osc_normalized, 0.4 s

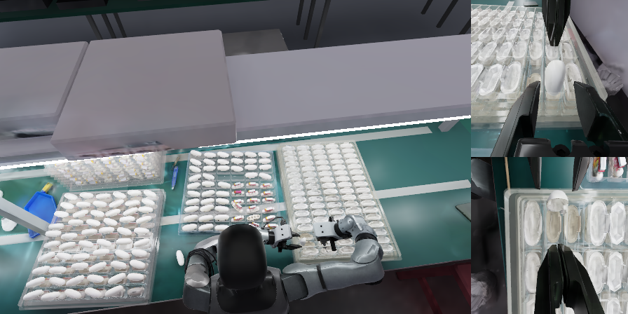R 162 -295 132, 2 43 -90, 100 -6 0, 0. L 165 -217 117, -11 -95 -30, -99 10 4, 35. Camera -89 20 1079, 57 -3 -82, -9 -100 -3

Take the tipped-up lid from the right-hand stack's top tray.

[0.000, 0.000, 0.000, 0.000, 0.000, 0.000, 1.00, -0.001, -0.037, -0.015, -0.012, -0.019, -0.011, 0.12]
